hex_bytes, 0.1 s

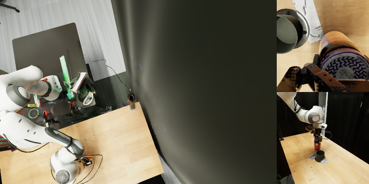R -380 1149 -233, 0 100 -1, 96 1 27, 72. Camera 1258, 0 97 24, 100 0 0

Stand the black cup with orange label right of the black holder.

802802808800800800664
